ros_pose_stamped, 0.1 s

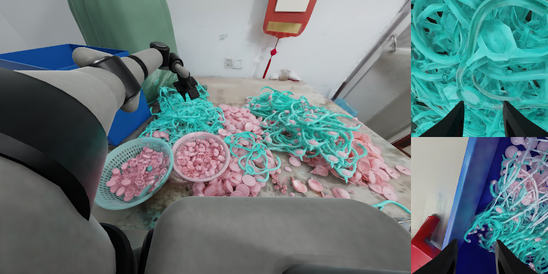R -80 -548 15, -26 1 -97, 93 27 -24, 32. L 659 149 130, 22 -4 -97, -48 87 -14, 33. Base. Camera 63 59 453, 70 -1 -72, 0 -100 1
right_pose: {position: {x: -0.0802, y: -0.5479, z: 0.0153}, orientation: {x: -0.597, y: -0.791, z: 0.075, w: 0.105}}
right_gripper: {position: 0.0319}
left_pose: {position: {x: 0.6589, y: 0.1491, z: 0.1304}, orientation: {x: -0.254, y: 0.960, z: -0.046, w: 0.103}}
left_gripper: {position: 0.0331}
base: {forward: 0.0000, left: 0.0000, turn_left: 0.000}

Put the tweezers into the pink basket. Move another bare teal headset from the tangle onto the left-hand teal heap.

right_gripper: {position: 0.0339}
left_gripper: {position: 0.0342}
